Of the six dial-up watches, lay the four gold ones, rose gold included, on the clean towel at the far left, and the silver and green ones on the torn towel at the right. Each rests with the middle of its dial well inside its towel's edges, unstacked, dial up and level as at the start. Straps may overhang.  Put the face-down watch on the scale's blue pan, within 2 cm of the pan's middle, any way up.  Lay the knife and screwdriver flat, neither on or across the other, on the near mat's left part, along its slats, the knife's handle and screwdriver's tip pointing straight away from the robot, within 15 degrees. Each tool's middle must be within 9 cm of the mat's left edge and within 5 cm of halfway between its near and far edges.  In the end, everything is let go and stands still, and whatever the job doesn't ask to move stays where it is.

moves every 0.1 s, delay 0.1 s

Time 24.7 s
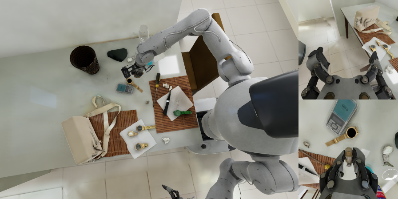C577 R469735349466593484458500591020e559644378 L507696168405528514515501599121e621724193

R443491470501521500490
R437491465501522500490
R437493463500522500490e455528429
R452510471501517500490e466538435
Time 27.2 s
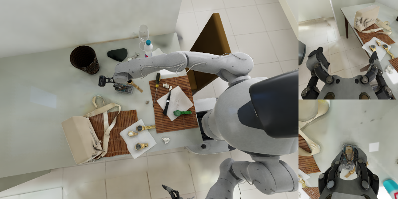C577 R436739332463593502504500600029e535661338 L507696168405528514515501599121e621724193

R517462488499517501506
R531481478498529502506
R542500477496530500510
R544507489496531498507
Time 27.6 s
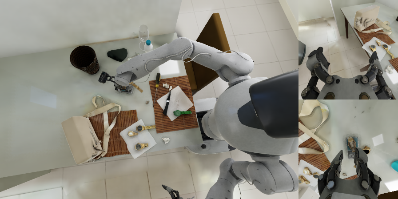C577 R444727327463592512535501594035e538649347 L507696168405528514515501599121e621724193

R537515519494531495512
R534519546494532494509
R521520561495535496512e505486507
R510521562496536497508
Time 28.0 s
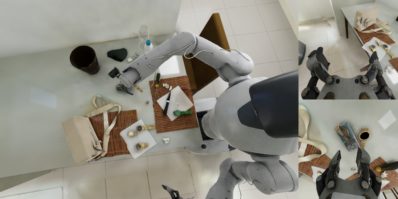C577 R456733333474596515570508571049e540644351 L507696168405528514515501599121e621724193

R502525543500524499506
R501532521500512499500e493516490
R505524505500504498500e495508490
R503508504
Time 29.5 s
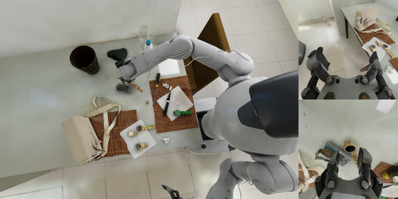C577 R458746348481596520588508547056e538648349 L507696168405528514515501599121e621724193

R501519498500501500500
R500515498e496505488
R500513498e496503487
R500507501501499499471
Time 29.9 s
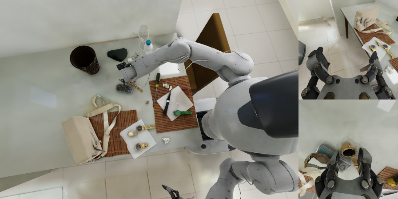C577 R458753347481596519589508545056e537652347 L507696168405528514515501599121e621724193

R500503500500500500471
R500502499500500500480
R500501499500500500483e498496493
R501492499500500500483e499489494
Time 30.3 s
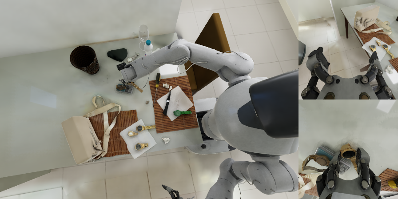C577 R458754348481596520589508545045e537652345 L507696168405528514515501599121e621724193

R501483499500499499483
R499467499
R498456499
R498447500
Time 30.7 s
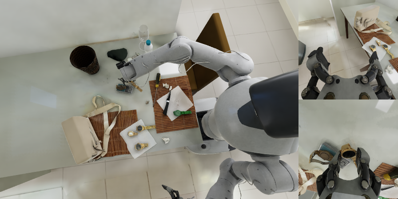C577 R459746347483597519589507546045e537645344 L507696168405528514515501599121e621724193

R498442500
R497448500e509465494
R497457499e508470490
R498476501
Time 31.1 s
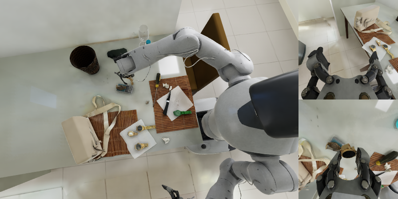C577 R458726347483597518589507545045e541633345 L507696168405528514515501599121e621724193

R498490499
R500500499
R500500499
hold
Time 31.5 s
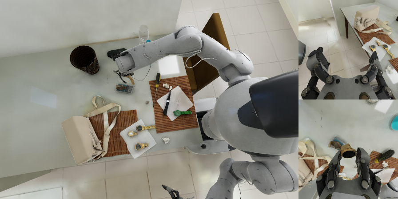C577 R458722347482596519589508546045e542630344 L507696168405528514515501599121e621724193

hold
hold
hold
hold
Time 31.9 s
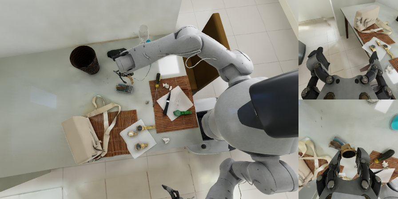C577 R458722347482596519589508546045e542630343 L507696168405528514515501599121e621724193

hold
hold
hold
hold
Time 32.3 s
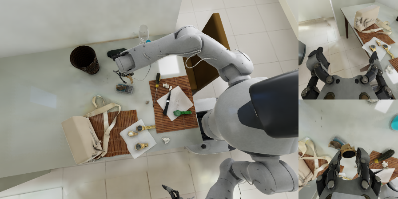C577 R458722347482596519589508546045e542630343 L507696168405528514515501599121e621724193

hold
hold
hold
R509498487500498500490
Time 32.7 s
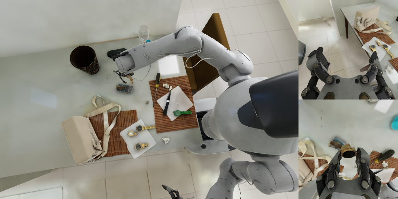C577 R458722347482596519589508546045e542629343 L507696168405528514515501599121e621724193

R518496475500496500490
R530493456500492500490
R536490446500489501490e518462484
R540490438499485500490e519462477
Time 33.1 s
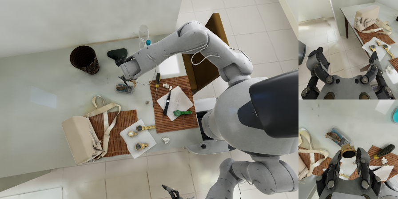C577 R466721335480596518585508552045e545622343 L507696168405528514515501599121e621724193

R540489443502483500490
R538492441501480500490
R536493437500476500490
R533496437500469500490
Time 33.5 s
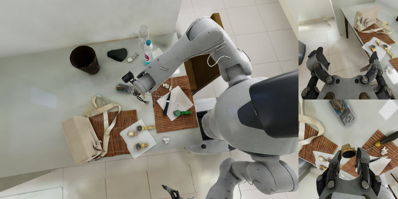C577 R481718311476596512569508572045e552611335 L507696168405528514515501599121e621724193

R530499436500464500490e507490482
R530502435500468499490e504494477
R530504435501472500490
R531505433500480500490
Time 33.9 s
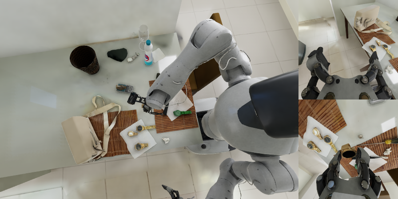C577 R493718286473596501530508595045e554607327 L507696168405528514515501599121e621724193

R534508435500488499490
R534508435500495500490
R533508435500500500490
R523515441
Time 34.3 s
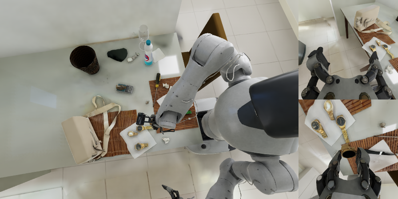C577 R505720260473596497518508598045e554609314 L507696168405528514515501599121e621724193

R513521449500500500490
R495529468
R481533482
R473535493e477540492
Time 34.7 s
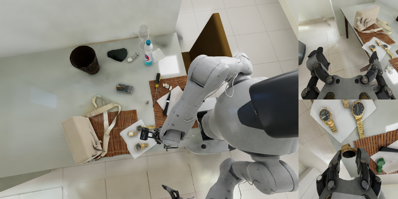C577 R509727243473596497518508598045e552616300 L507696168405528514515501599121e621724193

R473536494e478542495
R475535495
R476533496
R479530496
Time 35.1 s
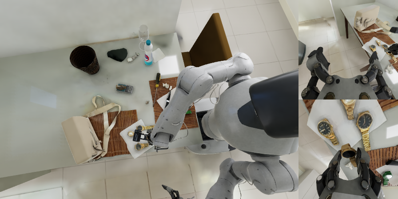C577 R497740240473596497518508598045e545631297 L507696168405528514515501599121e621724193

R481528497
R488523498e493529498
R494518499e494523502
R499510499
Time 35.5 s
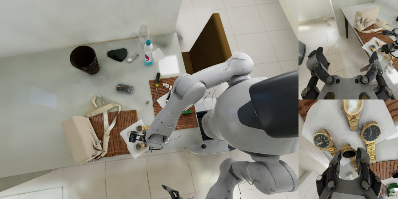C577 R490752239473596497518508598045e542643294 L507696168405528514515501599121e621724193

R499504500
hold
hold
hold
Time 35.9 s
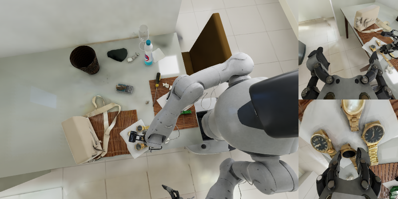C577 R489754239473596497518508598045e541646294 L507696168405528514515501599121e621724193

R500499501500500500514
R500499501500500500511
R500486500500500500509
R500473500
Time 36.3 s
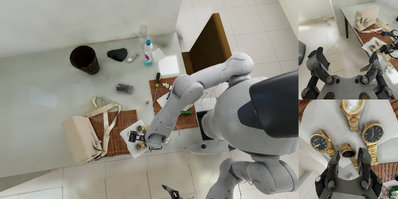C577 R490753239474596497518508598054e541644295 L507696168405528514515501599121e621724193

R497456507500502501500
R496447516501503501500
R490461541503506502500
R488481561504510502500
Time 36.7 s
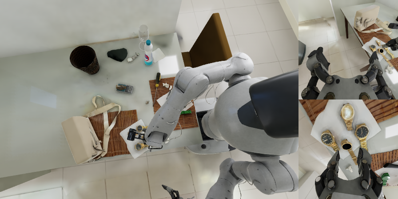C577 R489737244473596499521507598055e542634300 L507696168405528514515501599121e621724193

R489495575505512501495
R489496575505512502495
R489497575504512502493
R489498574504511501500
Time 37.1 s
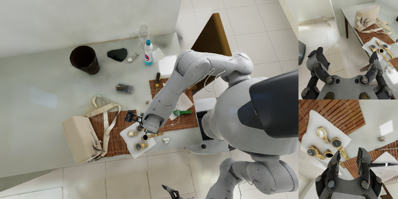C577 R485734272471595510536501593050e542625313 L507696168405528514515501599121e621724193

R489499575505512500495
R489498575505512501500e505489523
R489498575505512501495e505490520
R490497575506511500500
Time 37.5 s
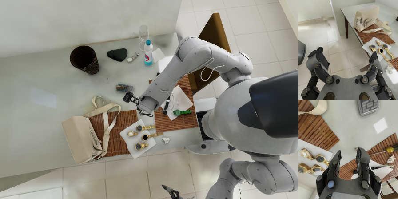C577 R480734301473594520550496586045e543622325 L507696168405528514515501599121e621724193

R490498574505511500495
R490499574505512500500
R489499575505512500495
R489499574505512500500
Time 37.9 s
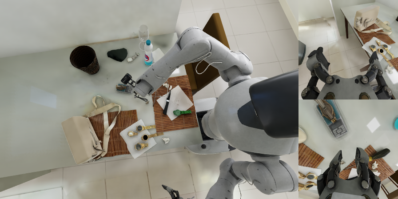C577 R476733330477592531563490577039e544621334 L507696168405528514515501599121e621724193

R491499575504512499495e498507513
R491499574504512499500e497510510
R490498576506511500500
R491500574506511499500
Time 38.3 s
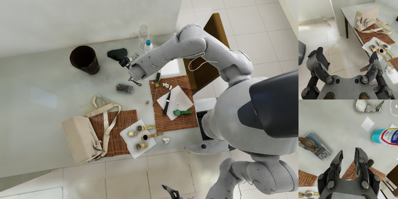C577 R472732359483590540574485566035e543625340 L507696168405528514515501599121e621724193

R491500575505512498495
R490500575505511499495
R492504572505511499494
R496509567505510498500
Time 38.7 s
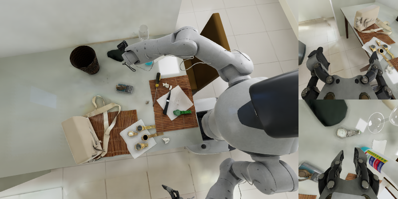C577 R468732388492588547582479553030e540636345 L507696168405528514515501599121e621724193

R502520549504507499500
R507529533503504499500
R507521514
R503508504
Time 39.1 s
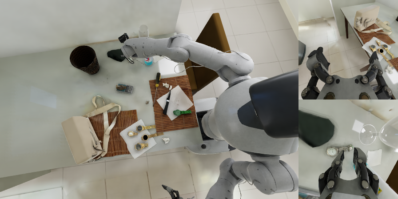C577 R469739405498586552586476544028e538650348 L507696168405528514515501599121e621724193

hold
hold
hold
R503510499499498502500
R505520499498497503500
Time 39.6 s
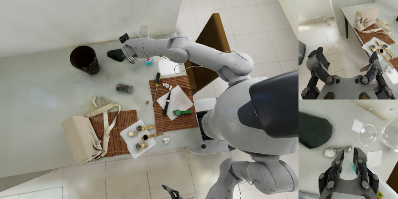C577 R469741405497585552586476545028e538652349 L507696168405528514515501599121e621724193

R509521500
R507517501499499501500
R504515501
R505514501
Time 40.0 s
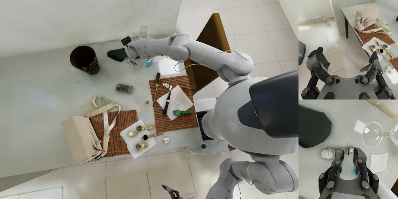C577 R471748405493586550585479548028e539652351 L507696168405528514515501599121e621724193

R502508501500500500478
R501504501500500500478
R500501501500500500487
hold
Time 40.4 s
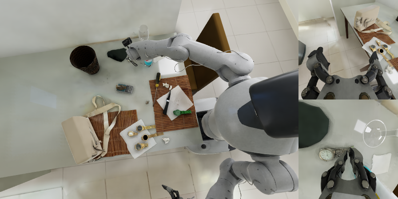C577 R472751405493586550585479548007e539653351 L507696168405528514515501599121e621724193

R501493500
R501486500
R499476494
R498471488
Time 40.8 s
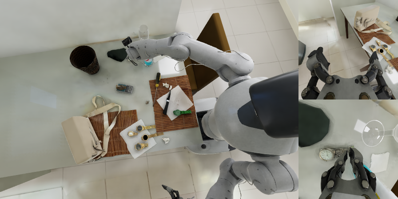C577 R472748405493587550585479548007e539650351 L507696168405528514515501599121e621724193

R497472480e500472487
R497474476e500473484
R498483485
R498492495
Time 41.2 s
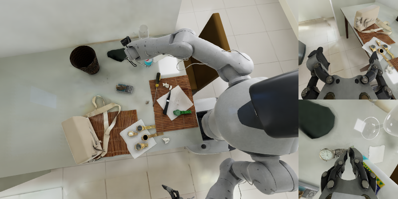C577 R472738397493587549586480548007e539641348 L507696168405528514515501599121e621724193

R501498501
hold
hold
hold
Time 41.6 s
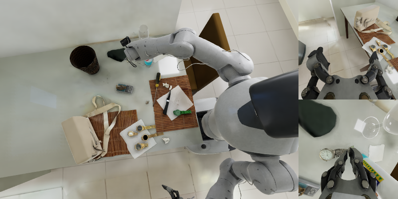C577 R472737396493587549585479548007e539639347 L507696168405528514515501599121e621724193

hold
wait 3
R503500486
R506501471500502500500
R513501449
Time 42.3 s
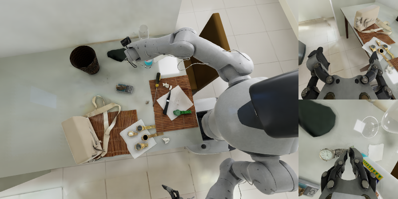C577 R473737394494586551586479546007e540637346 L507696168405528514515501599121e621724193

R518499438499502500500
R530497435499502499500
R536495440500501500500e509467469
R550493455500501499500e515461471
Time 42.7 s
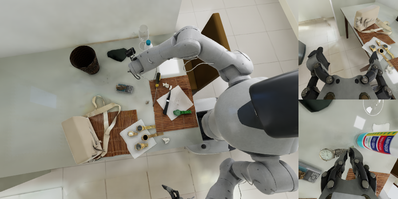C577 R482737371496586550588480542007e542627340 L507696168405528514515501599121e621724193

R558488471501501499500
R566487491
R567487503500501500500
R568487516500503499500
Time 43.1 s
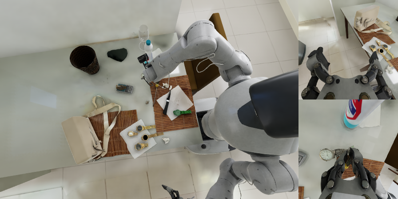C577 R505733361497586550589480541007e550612333 L507696168405528514515501599121e621724193

R566488522500503499500
R558492534500505500500
R553496543499508500500
R531502556499512500500
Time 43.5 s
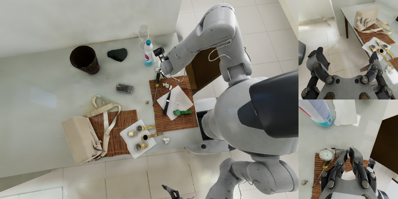C577 R530729373500586551591479536007e561603340 L507696168405528514515501599121e621724193

R514508562499514500500
R496513566500515501500
R491516565500515500500
R489526543500510500500
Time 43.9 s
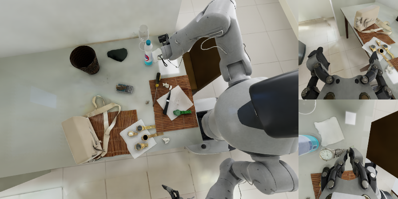C577 R534732397509586550596479519007e562607351 L507696168405528514515501599121e621724193

R492535521500506500500
R497537501499503499500
R498532495
R499524495
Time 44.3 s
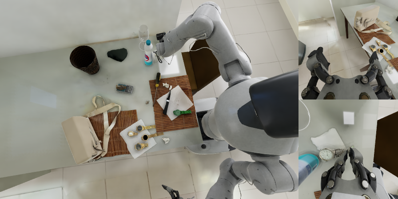C577 R531744405513586549597479511007e555618358 L507696168405528514515501599121e621724193

R500519498
R500511500
R501505499
hold
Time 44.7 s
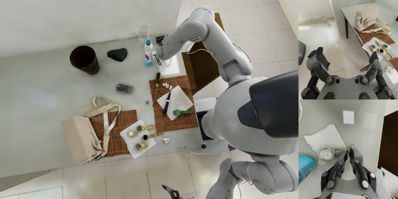C577 R531750404513586549597479511007e552623358 L507696168405528514515501599121e621724193

hold
R499501499499500500519
R499500499499500500519
R500488500500500500514
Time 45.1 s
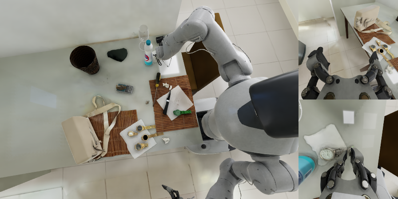C577 R531750404513586549597479511017e552622358 L507696168405528514515501599121e621724193

R501477502
R503460505500498501500
R506449506499497501500
R508462478496491502505
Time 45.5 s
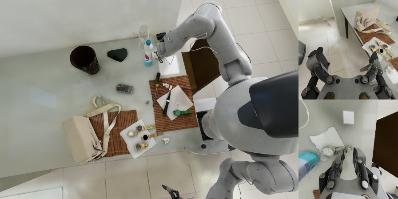C577 R532739405513587548597479513025e557615357 L507696168405528514515501599121e621724193

R508481449493484502505
R512495432492480500507
R509499432492480501505
R510501432492480500507
